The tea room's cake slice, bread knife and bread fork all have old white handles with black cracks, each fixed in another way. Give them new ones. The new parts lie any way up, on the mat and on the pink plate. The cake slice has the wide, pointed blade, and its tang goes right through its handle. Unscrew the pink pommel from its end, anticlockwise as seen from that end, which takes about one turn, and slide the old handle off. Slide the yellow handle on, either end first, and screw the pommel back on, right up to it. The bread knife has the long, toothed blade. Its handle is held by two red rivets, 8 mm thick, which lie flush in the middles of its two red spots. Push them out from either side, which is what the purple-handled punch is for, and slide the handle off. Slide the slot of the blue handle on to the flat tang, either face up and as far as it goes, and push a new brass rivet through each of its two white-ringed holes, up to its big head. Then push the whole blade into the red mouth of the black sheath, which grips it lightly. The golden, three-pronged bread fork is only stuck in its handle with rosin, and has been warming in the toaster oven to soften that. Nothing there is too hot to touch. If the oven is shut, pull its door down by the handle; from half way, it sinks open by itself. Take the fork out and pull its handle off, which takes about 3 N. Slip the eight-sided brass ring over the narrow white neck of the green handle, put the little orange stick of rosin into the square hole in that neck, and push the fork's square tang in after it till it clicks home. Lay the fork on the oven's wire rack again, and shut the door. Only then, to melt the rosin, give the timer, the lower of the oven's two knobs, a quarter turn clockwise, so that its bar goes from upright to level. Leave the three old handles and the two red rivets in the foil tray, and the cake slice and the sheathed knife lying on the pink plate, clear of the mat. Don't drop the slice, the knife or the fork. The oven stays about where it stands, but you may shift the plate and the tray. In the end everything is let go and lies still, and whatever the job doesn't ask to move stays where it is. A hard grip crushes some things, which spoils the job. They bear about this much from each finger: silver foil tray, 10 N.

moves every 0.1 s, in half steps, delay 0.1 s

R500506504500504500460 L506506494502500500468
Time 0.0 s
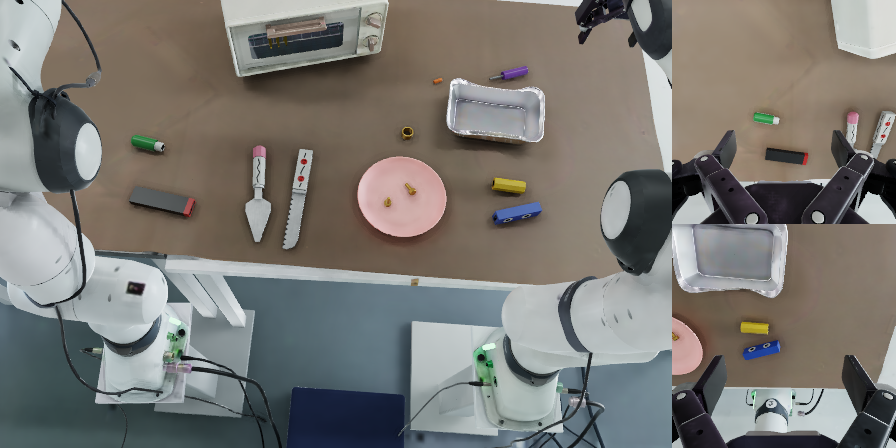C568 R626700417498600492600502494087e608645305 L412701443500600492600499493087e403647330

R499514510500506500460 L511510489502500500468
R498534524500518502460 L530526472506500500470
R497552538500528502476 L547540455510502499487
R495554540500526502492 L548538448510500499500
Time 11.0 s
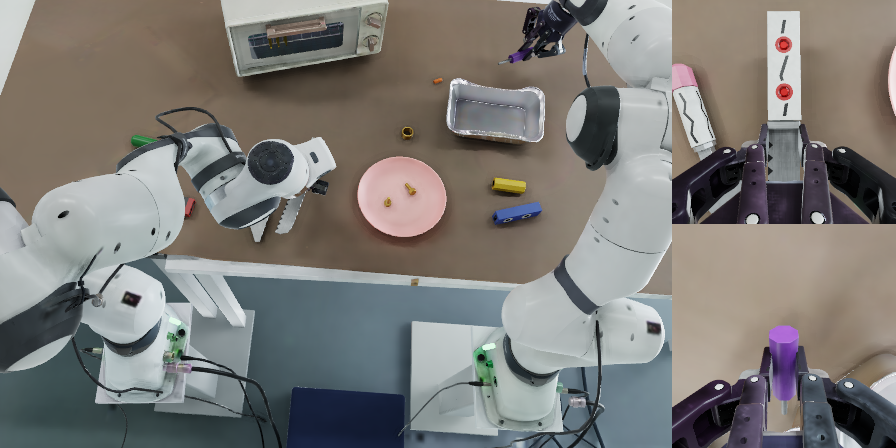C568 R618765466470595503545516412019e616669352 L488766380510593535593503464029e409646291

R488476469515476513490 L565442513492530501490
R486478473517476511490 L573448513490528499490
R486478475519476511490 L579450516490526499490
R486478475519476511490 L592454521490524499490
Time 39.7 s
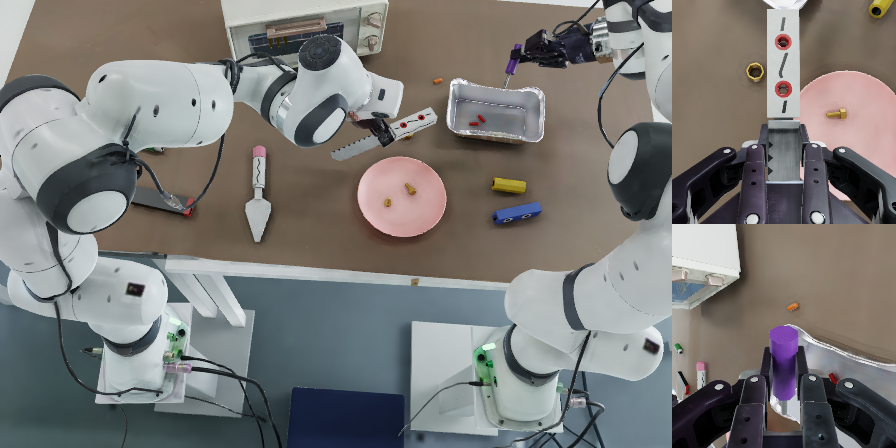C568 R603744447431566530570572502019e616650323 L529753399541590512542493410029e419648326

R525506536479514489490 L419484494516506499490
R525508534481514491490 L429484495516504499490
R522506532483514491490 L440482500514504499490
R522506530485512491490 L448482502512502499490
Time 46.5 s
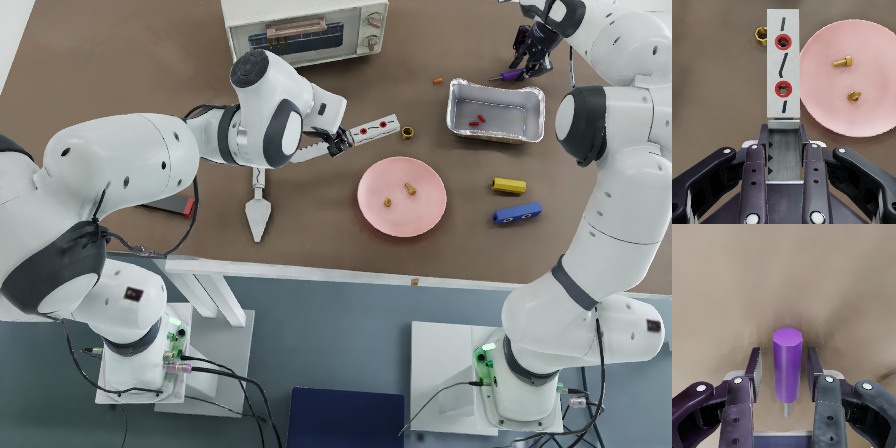C568 R618781464480598494529500404037e614675357 L510750395545588517534501406029e414645304

hold
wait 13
R500492500
R502486500
R502464500500500500512
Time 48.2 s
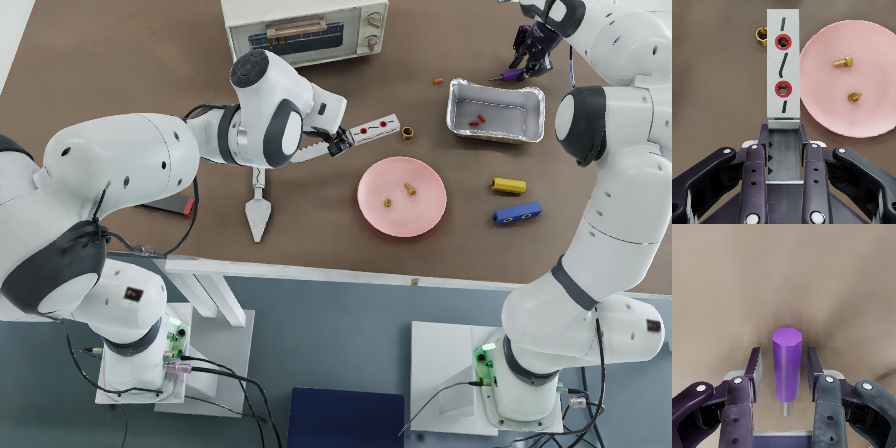C568 R618781464480598494529500404037e614674357 L510750395545588517534501406029e414645304

R504444500500500500512
R496418494498500502512
R489402487498500504500
R466392470499500510500
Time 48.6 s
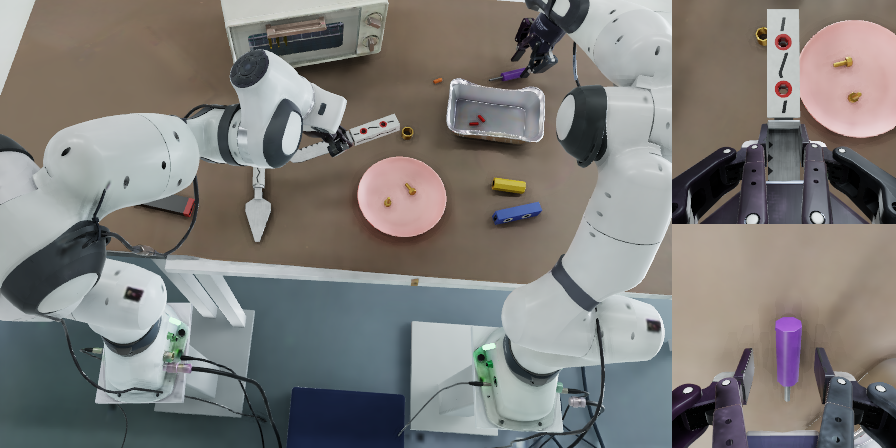C568 R618773464479597493529499404050e614673356 L510750395545588517534501406029e414645304

R447388456497500514500
R422392441495500520500
R405398429496498522500
R402418425496498522500
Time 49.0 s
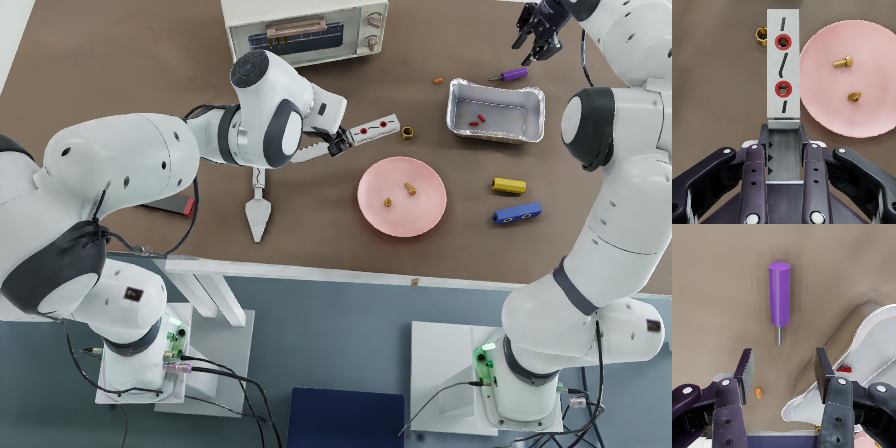C568 R610757459472596490530499405050e613667351 L510750395545588517534501406029e414645304

R406438423495500520500
R414454426495500518500
R416466424495500516500
R414472424495500516500
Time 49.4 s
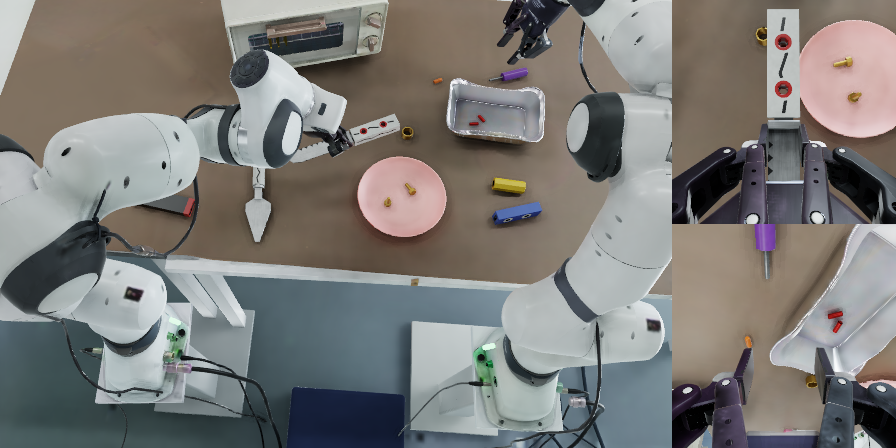C568 R598749451464593487531499405050e611661344 L510750395545588517534501406029e414645304

R414474424497502516500
R412474422497502518500
R412474422497502518500
R414474422497502516500
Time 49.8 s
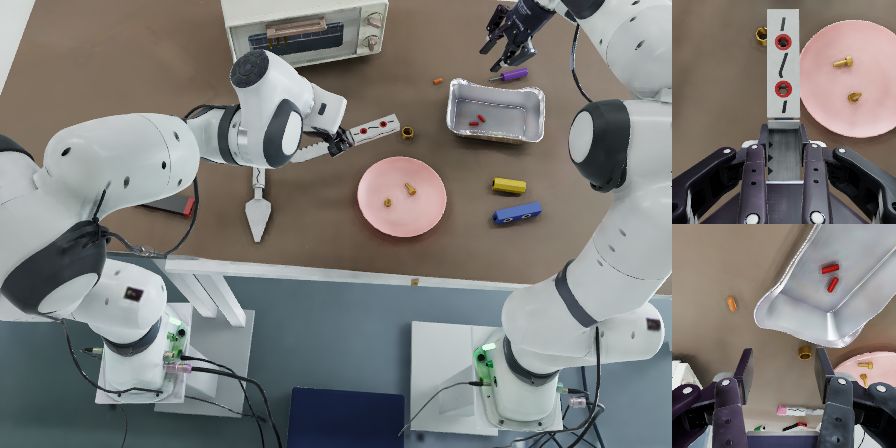C568 R586746443457589484532498405050e609657339 L510750395545588517534501406029e414645304

R414476424497502516500
R414476424499502516500
R414478424499502516500
R416478424499502514500
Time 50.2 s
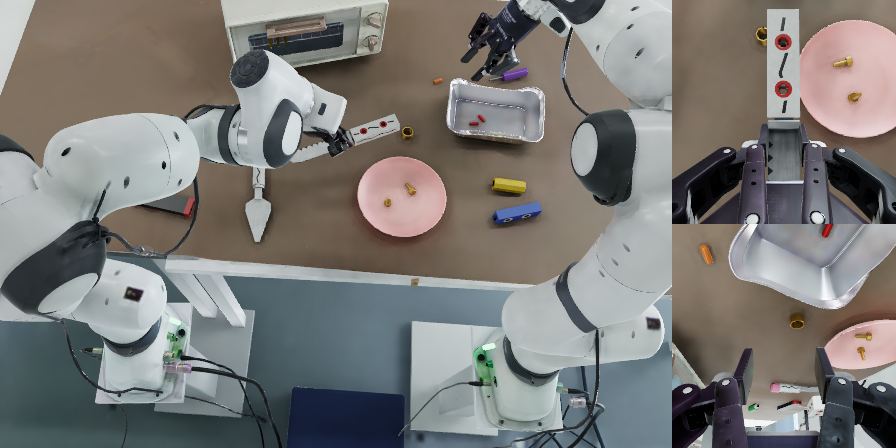C568 R574744434450585481533498406050e607654333 L510750395545588517534501406029e414645304

R416478426499502514500
R417478428499504514500
R417482428501504514500
R417486428501504514500
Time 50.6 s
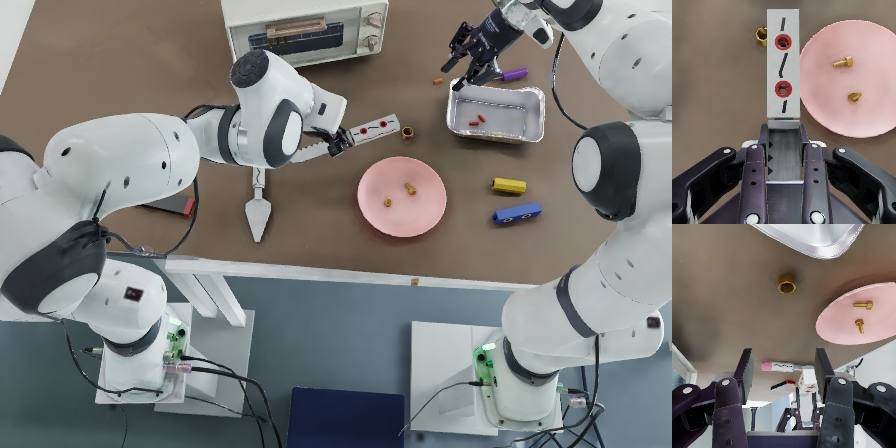C568 R561741425444580477534497406050e605651327 L510750395545588517534501406029e414645304

R419490430501504514500
R419496432501504514500
R421504431501504514500
R423508433501504514500
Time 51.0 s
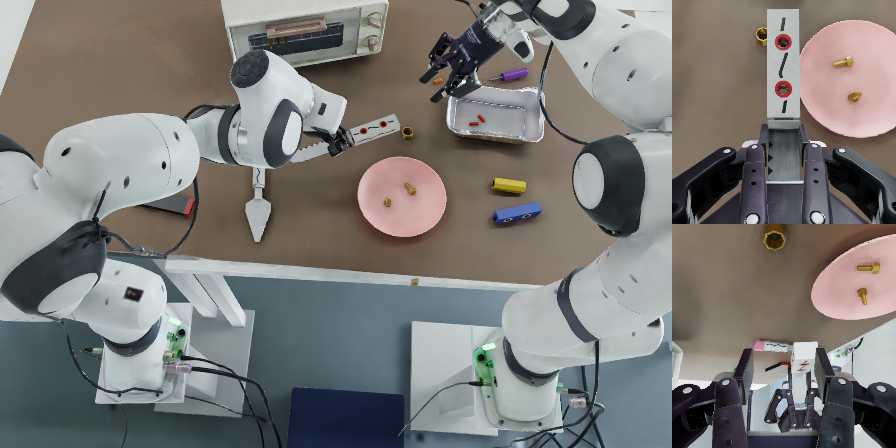C568 R549739417439575475535497406050e604649322 L510750395545588517534501406029e414645304

R425516435503504514500
R429520439503504512500
R440520444505502510500
R449524454507502508500
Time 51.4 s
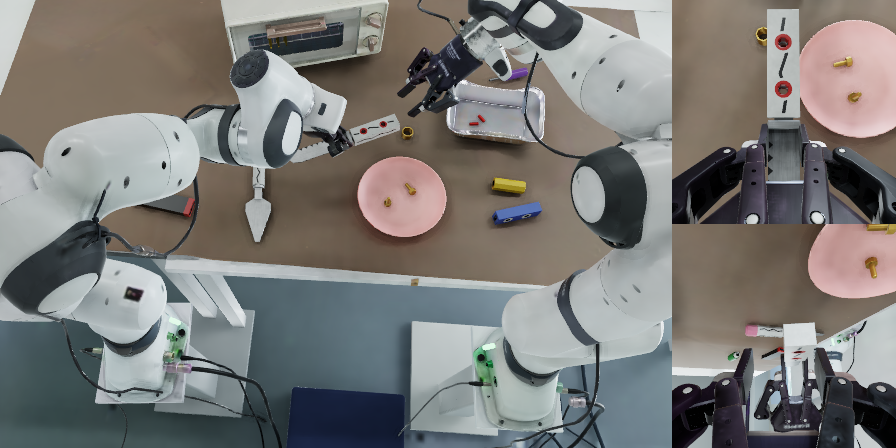C568 R537742409434570473534496406050e602648320 L510750395545588517534501406029e414645304

R459524463508502505500
R468522470508502505500
R476518476508502503500
R482514479508502503500
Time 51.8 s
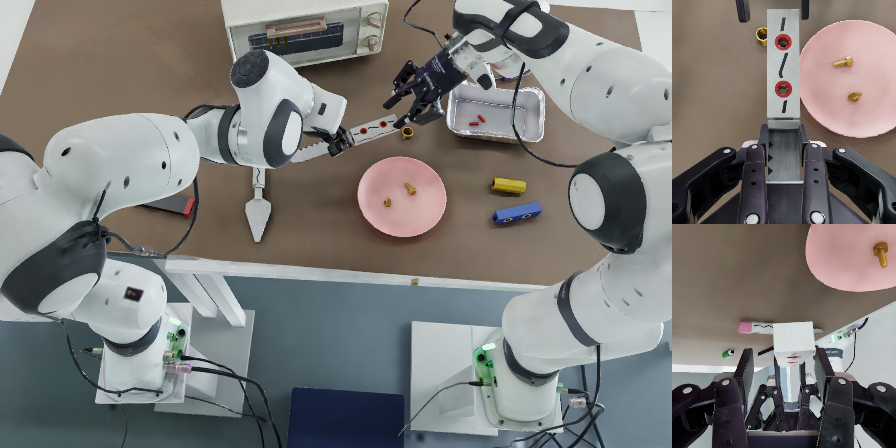C568 R532745405433569473534496406050e601648319 L510750395545588517534501406029e414645304

R485514483508502501500
R485514485508502501500
R485516487508502501500
R485514487508502501500
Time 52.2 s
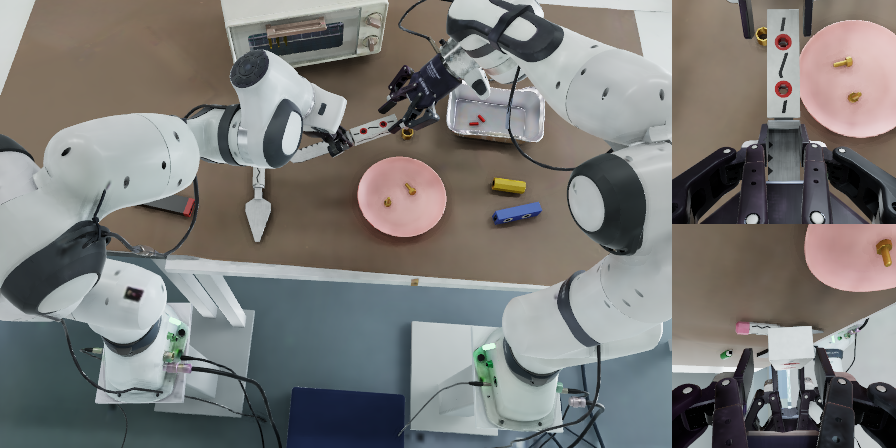C568 R530747404433569473534496406050e600648319 L510750395545588517534501406029e414645304

R487514489508502501500
R487514491508502501500
R491512493508502503500
R493510492508502503500
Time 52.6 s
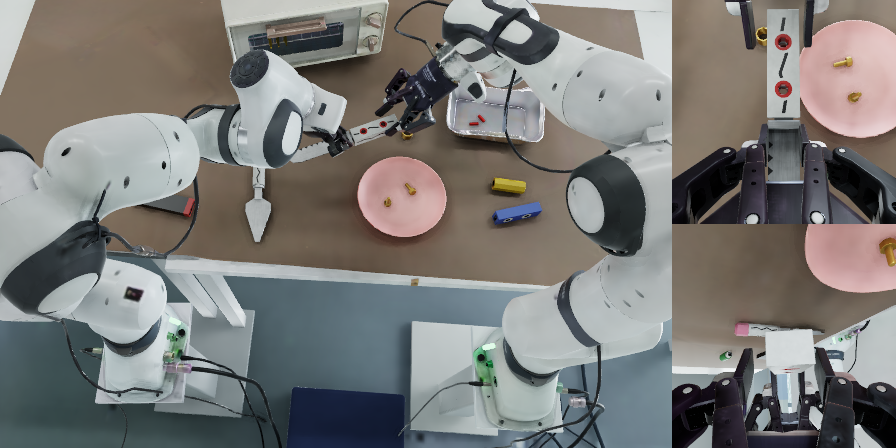C568 R528748403433569473534497406050e600648319 L510750395545588517534501406029e414645304

R496508494508502503500
R496506494508502501500
R498506494508502501500
R498506494508502501500
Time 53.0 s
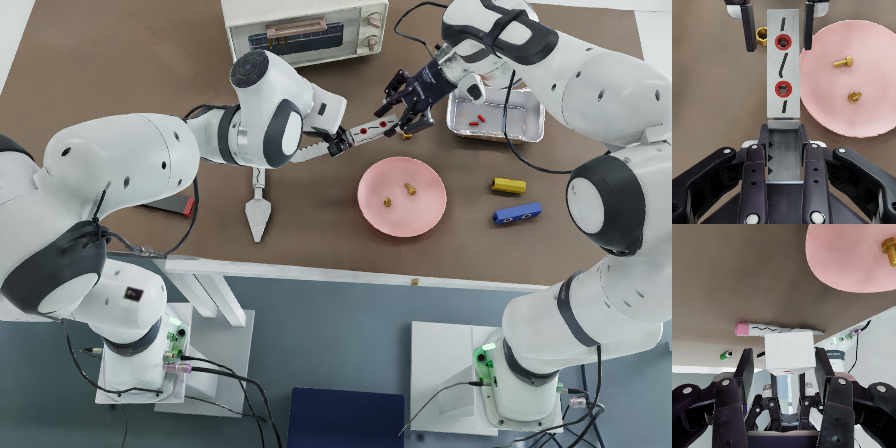C568 R528749403432569474534498406050e600648319 L510750395545588517534501406029e414645304

R497504492506500502500
R501500492
R504494494
R504494498
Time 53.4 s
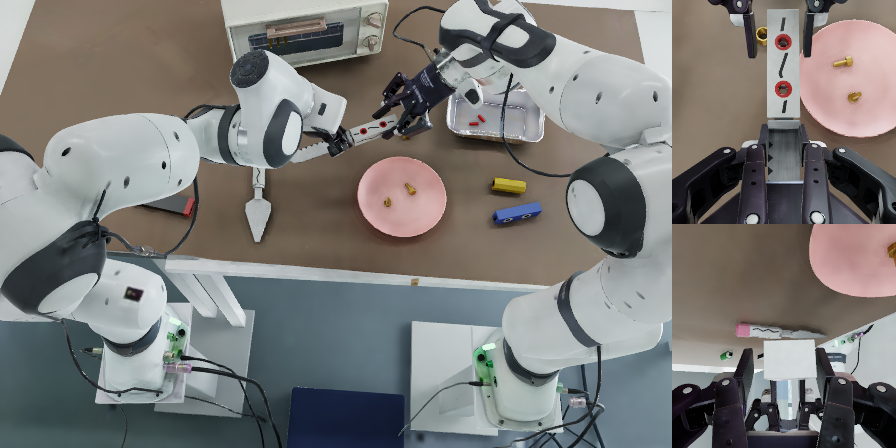C568 R527750402432569475534500406050e600648318 L510750395545588517534501406029e414645304

R504494500
hold
hold
hold
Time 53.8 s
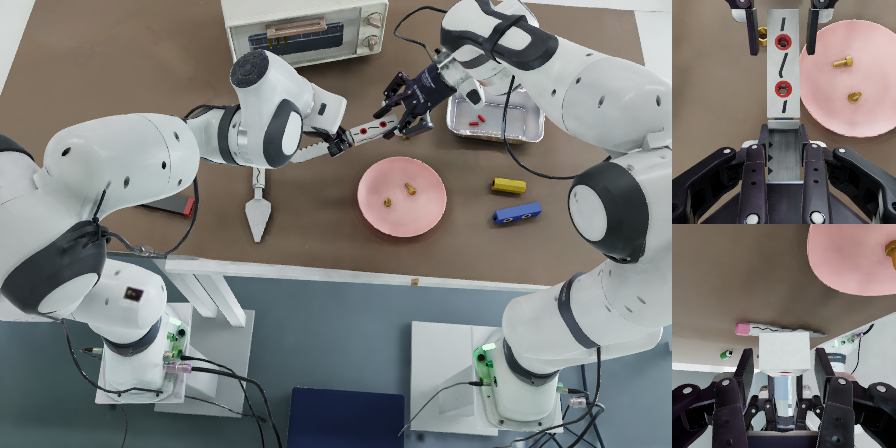C568 R528749402432569476534501406050e600647316 L510750395545588517534501406029e414645304

hold
hold
hold
hold
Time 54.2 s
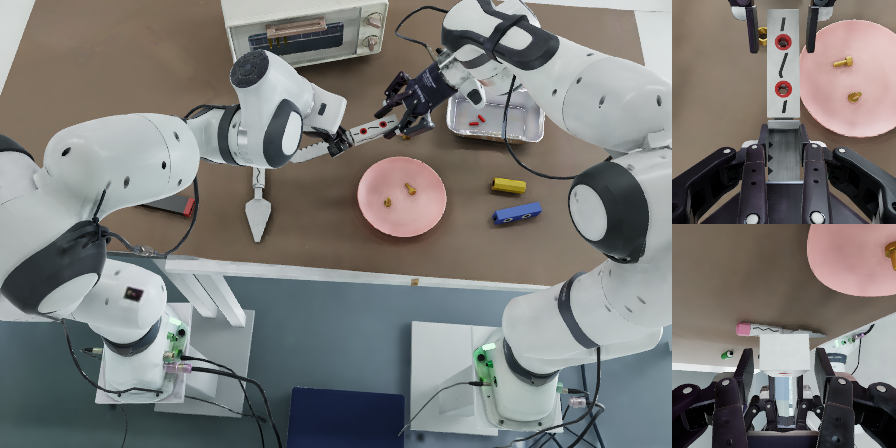C568 R528749402432569476534501406050e600647316 L510750395545588517534501406029e414645304

hold
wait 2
R498502502500500500460
R498502502500500500460
R498502502500500500460
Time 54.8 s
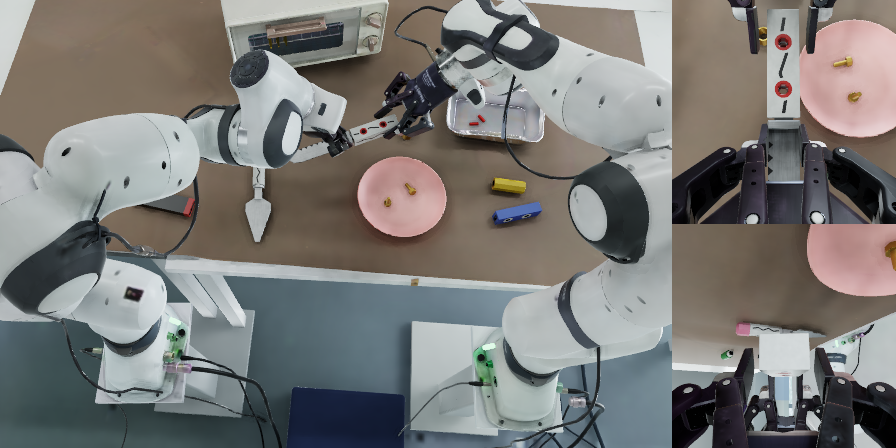C568 R528749402432569476534501406032e600647316 L510750395545588517534501406029e414645304

R498502502500500500468
R498502502500500500469
R498502502500500500469
R498502502500500500469
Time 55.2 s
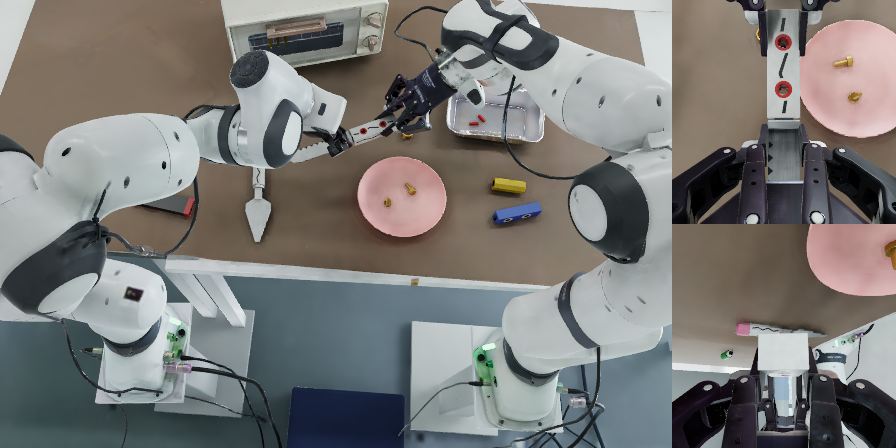C568 R528749402432569476534501406031e600647316 L510751395545588517534501406029e414645304

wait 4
R500502504
R502500504
R508500505
R515500509
R527498512
R537498515
R552496520
R564496525
R572496529
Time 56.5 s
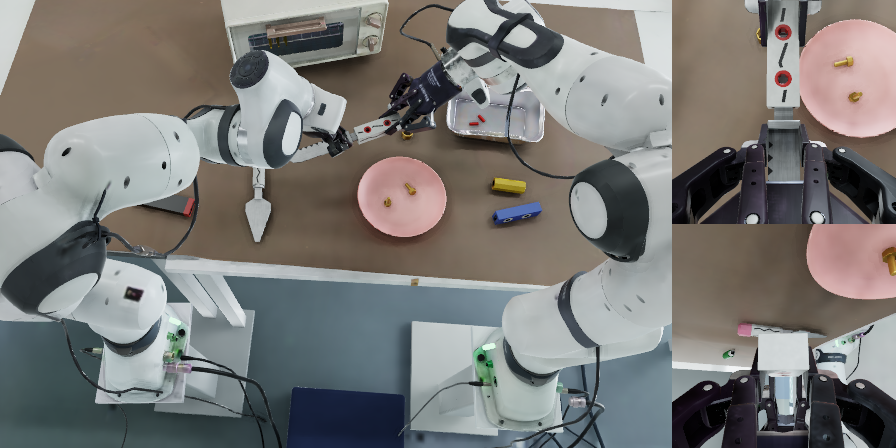C568 R532749404431568477533501406031e601647317 L510751396545588517534501406029e414645304

R576494529
R576494529
R574494529
R570494525498496496490
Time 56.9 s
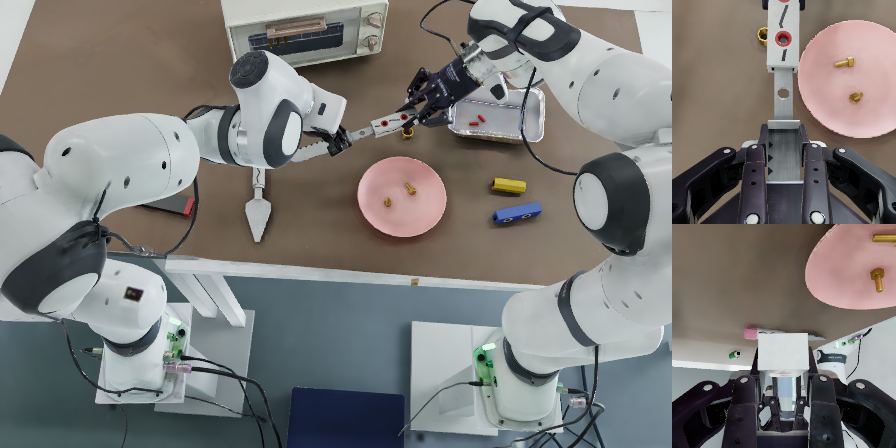C568 R541748408430568478532502405031e603647318 L510750396545588517534501406030e414645304

R566494523498496496490
R551494518498496496490
R541494513498496496490
R537496509500496494490
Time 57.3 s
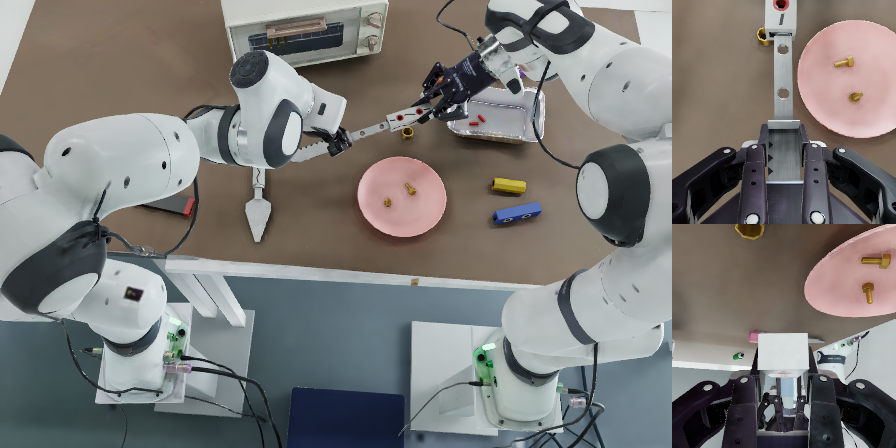C568 R548748411430568479531502405031e604648320 L510751396545588517534501406030e414645304

R536498505497496492490
R559502512499500488490
R580506518499506484490
R573504517499506484490
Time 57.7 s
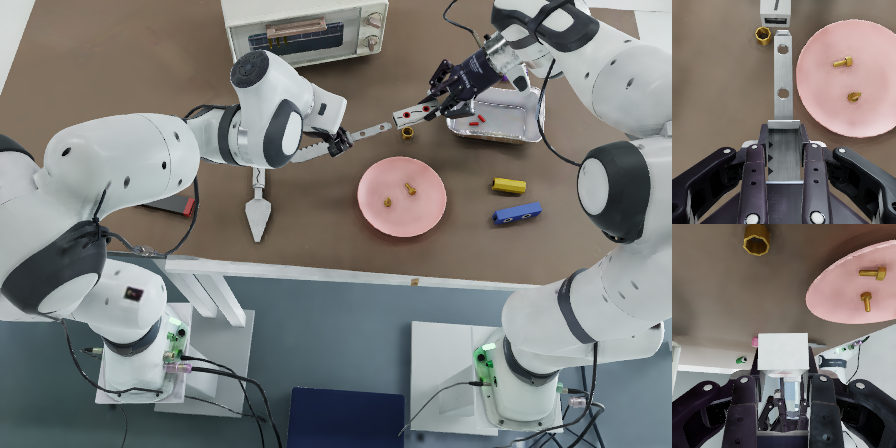C568 R554749413432570480530502405031e605648320 L510751395545588517534500406030e414645304

R582508522499510482490
R586510526501512480490
R588510528500514478490
R596510529500516478490
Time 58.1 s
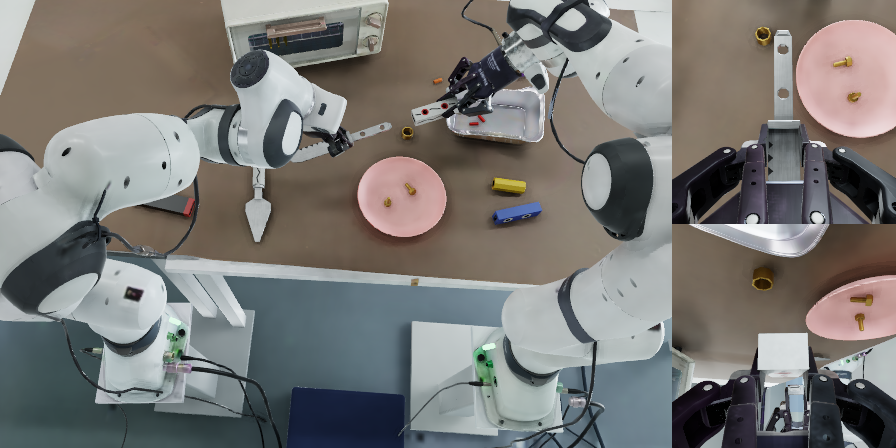C568 R565751417435574485525502403031e607648320 L510751395545588517534500406030e414645304

R598510531500516476490
R596510529500516478490
R596512529500518478490
R598514531500518478490
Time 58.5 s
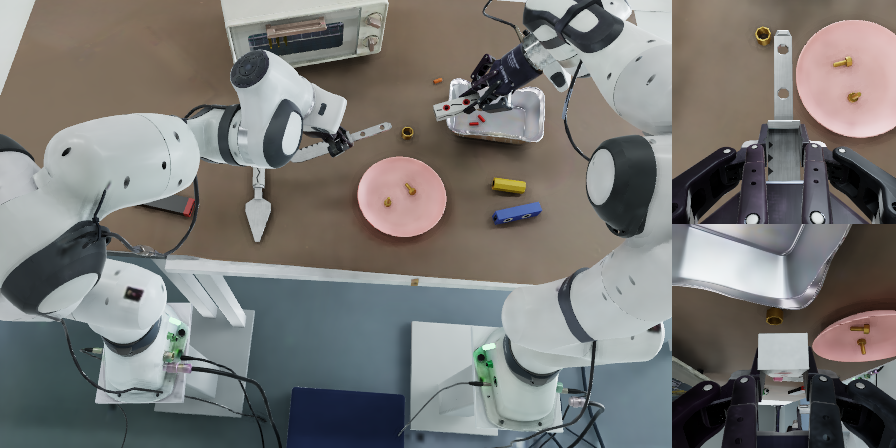C568 R578754421440580491517502402031e608648320 L510751395545588517534500406030e414645304

R588514528499516480490
R582524524499516480490
R578532524499514482490
R557526518497510484490
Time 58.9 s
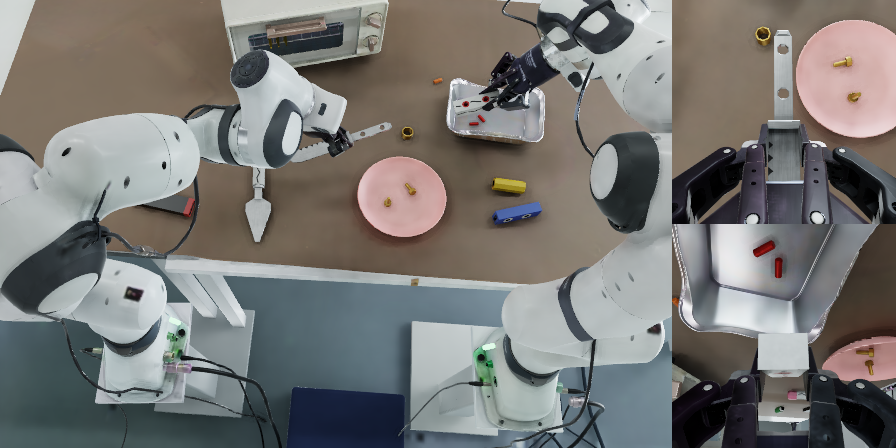C568 R589757425445584497510503401031e609649321 L510751395545588517534500406029e414645304

R543534511497508488490
R531538508497506490490
R525534506497504490490
R520534501497502492490
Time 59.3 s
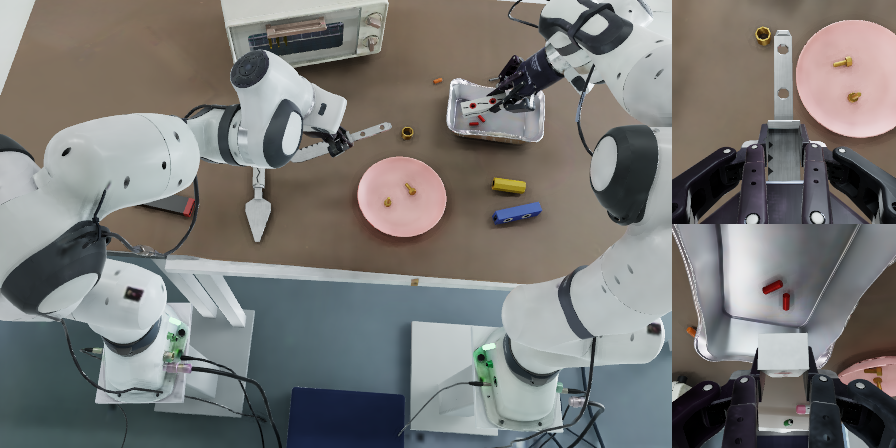C568 R593763427448585499507503400031e610650324 L510751395545588517534500406029e414645304

R518532497497502492490
R514526497498500494490
R512522495500500494490
R512514495
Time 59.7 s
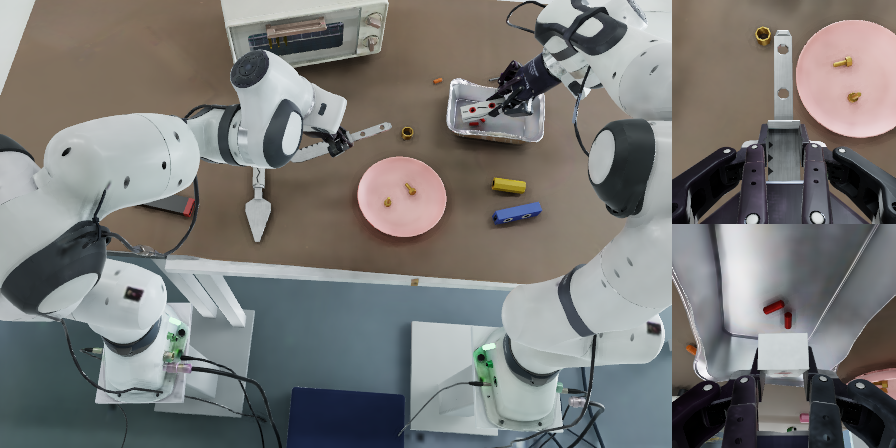C568 R594767428448586498505501400031e611651327 L510751395545588517534500406029e414645304

R510514495
R508514493
R508516493
R506514494
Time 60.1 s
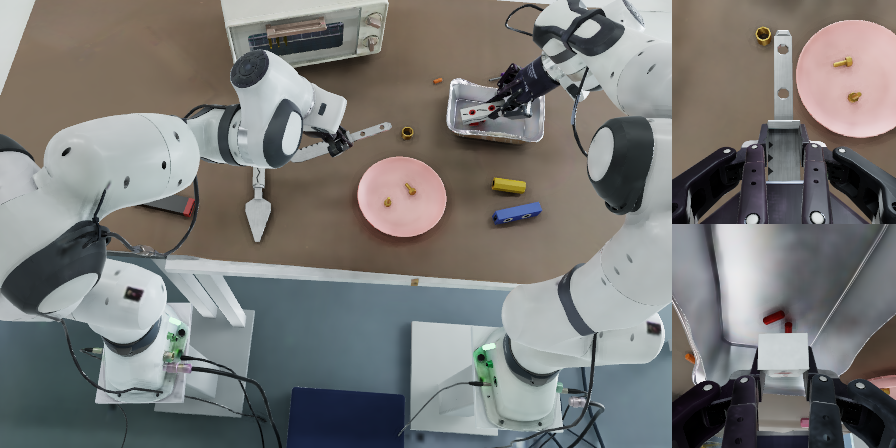C568 R595770428449586499505501400031e611651328 L510750395545588517534500406029e414645304

R506510494
R504504496
R504500496
R504498496
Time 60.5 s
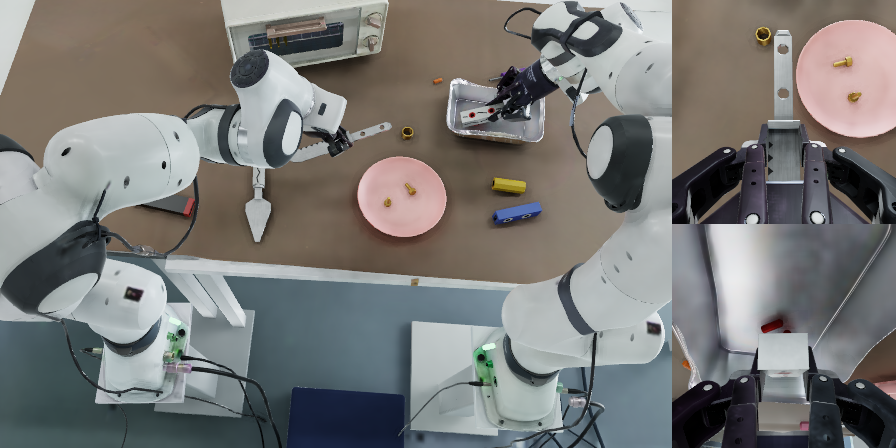C568 R595771427449586498505501400031e611652329 L510750395545588517534501406029e414645304

R504498496
R504498496500498496514
R502498494500498498511
R502498494500498498511
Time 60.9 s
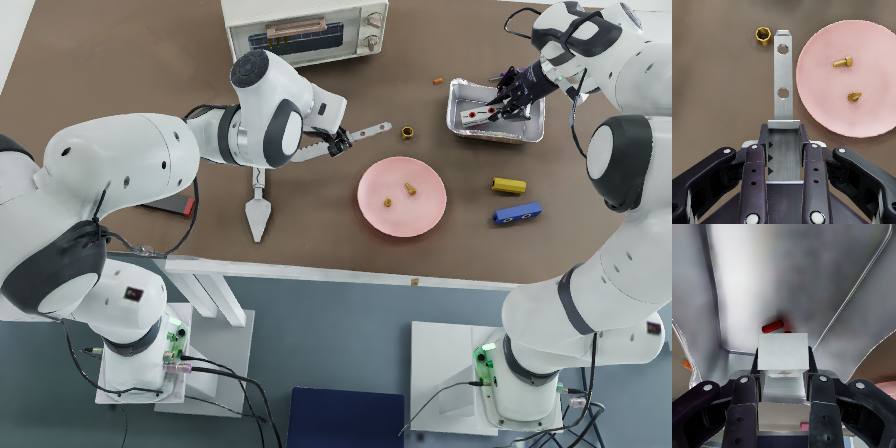C568 R595771428449586498505501400035e611652329 L510750395545588517534501406029e414645304

R502498494500498498506
R504498494
R504498494
R504496496
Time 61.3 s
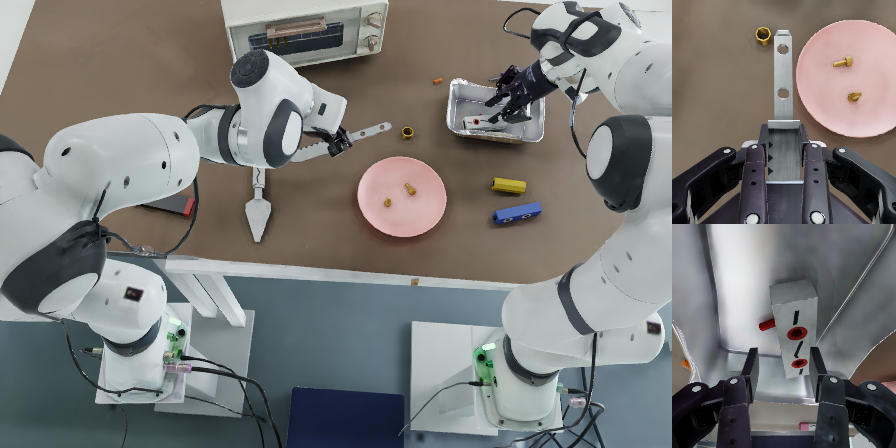C568 R595771427449586498506501400041e611652329 L510750395545588517534501406029e414645304

R504496496
R502496496
R502496496
R500496496
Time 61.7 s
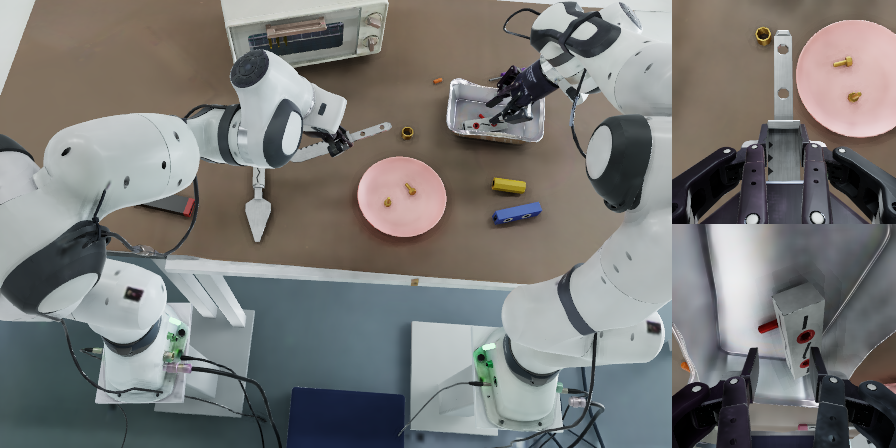C568 R595771427450587498506501400041e611652329 L510750395545588517534501406029e414645304

R500496496
R500496496
R500496498
R500498498
hold
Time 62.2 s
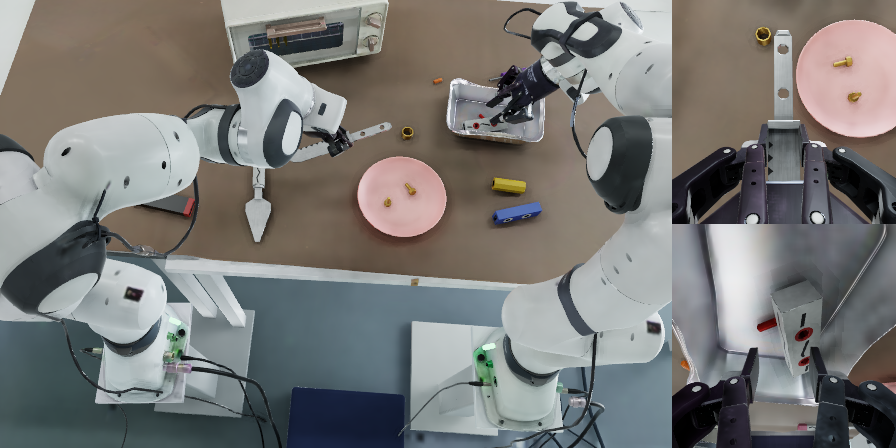C568 R595771427450587498506502400041e611651328 L510750395545588517534501406029e414645304

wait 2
R500494500
R500488500
R504466500
R506446502
R512426497498502500506
R516416493498502502506
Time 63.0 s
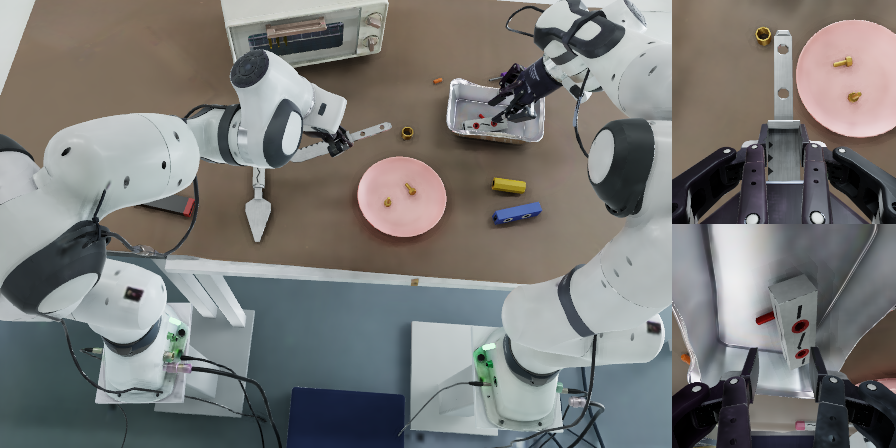C568 R596766426450587498507502400041e611650325 L510750395545588517534501406029e414645304

R522428474496500506506
R531446454495498512500
R537476435493498517500
R542500421495494518500
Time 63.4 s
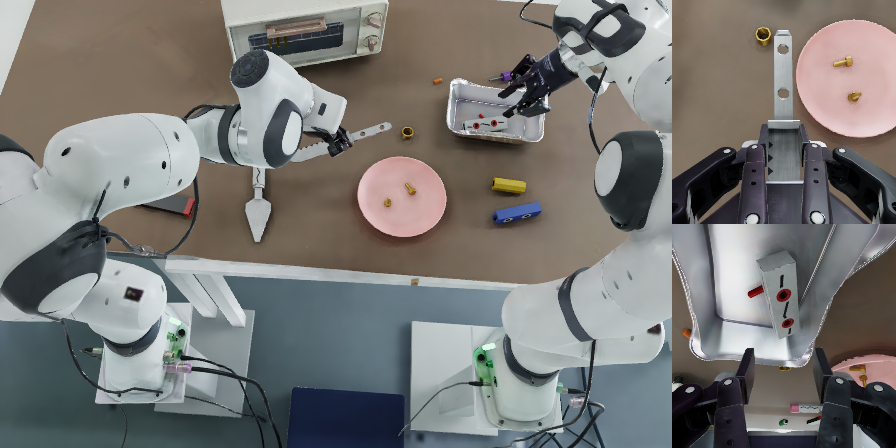C568 R600756421447585496508500400047e611648319 L510750395545588517534501406029e414645304

R536512421497494518500
R532516417498494522500
R526514418500496524500
R526512418500496526500
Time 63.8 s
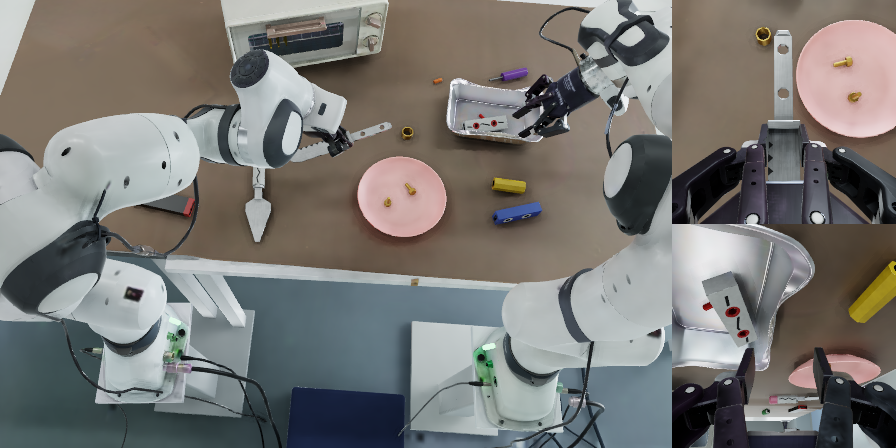C568 R607760407441580490513497401047e613647316 L510750395545588517534501406029e414645304

R526512420500496526500
R526510420502496526500
R524510422502498526500
R526510422502498526500
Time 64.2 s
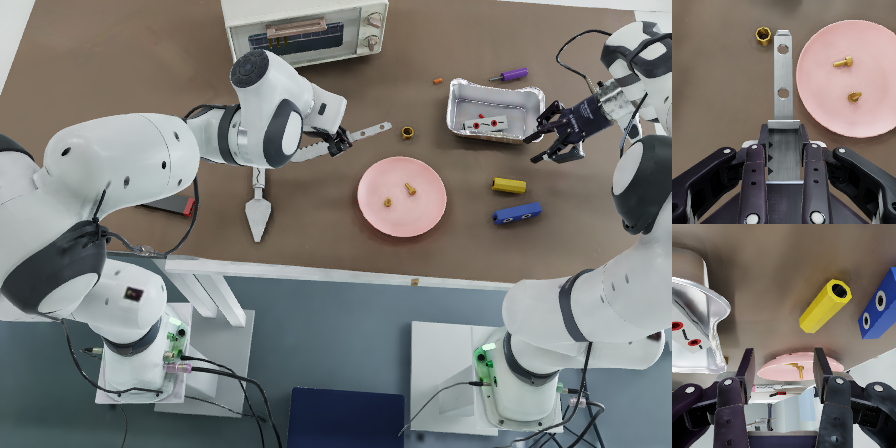C568 R612763394434573486517496402047e615647314 L510750395545588517534501406029e414645304

R526510422502498526500
R527510426502498524500
R522506448501498518500
R521506456501498514500
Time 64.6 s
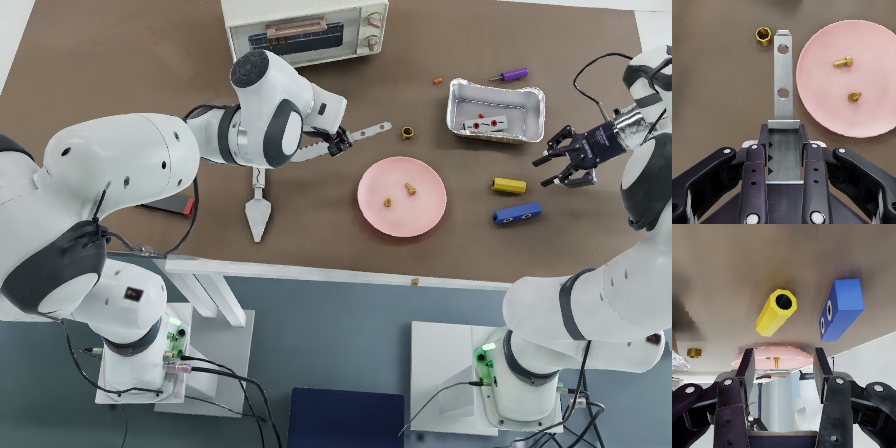C568 R616765381426565485518498402047e617647313 L510750395545588517534501406029e414645304

R519506463501496512500
R520508465501496510500
R520510469501496510500
R518510475501498510500
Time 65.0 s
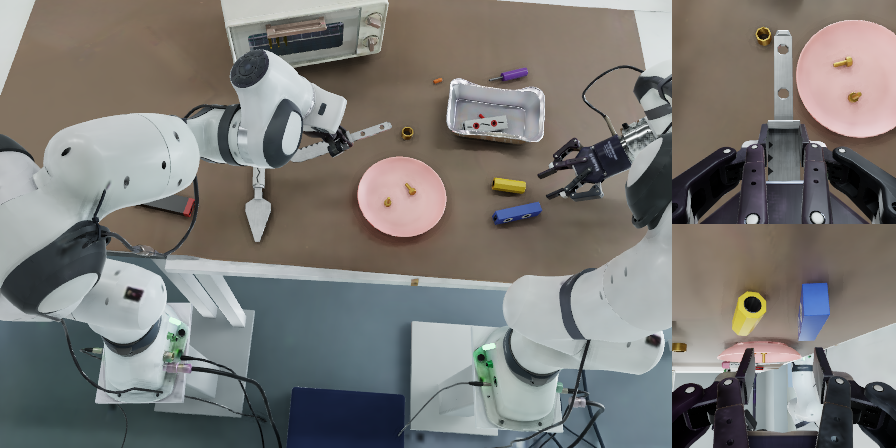C568 R617766375424562483520498402047e618647312 L510750395545588517534501406029e414645304

R517508481501498508500
R517508487501498508500
R517510489498498506500
R517510489499498508500
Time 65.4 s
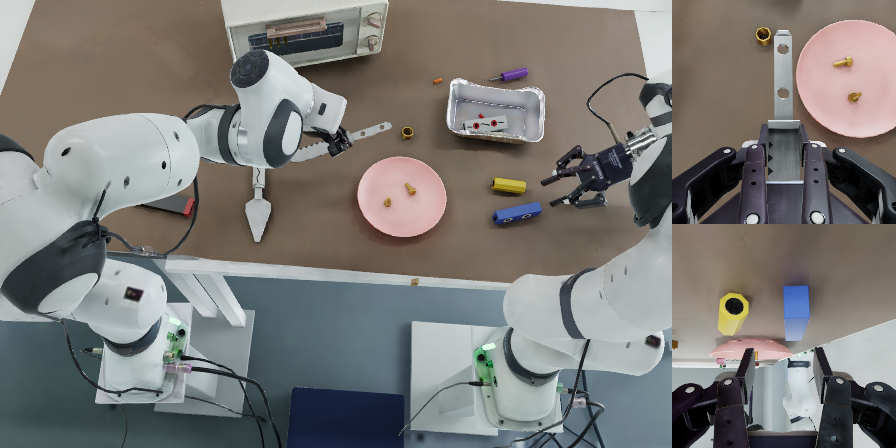C568 R619766372422560483521499402047e618647312 L510750396545588517534501406029e414645304

R517512487499498508500
R517512491501498508500
R516512495500498506500
R514512501
